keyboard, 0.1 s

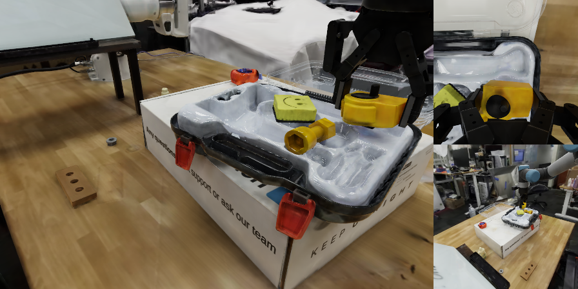R 187 136 319, 0 100 0, 72 0 -69, 65. Camera 331, 0 51 86, 100 1 0

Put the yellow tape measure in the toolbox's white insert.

> a1 z16
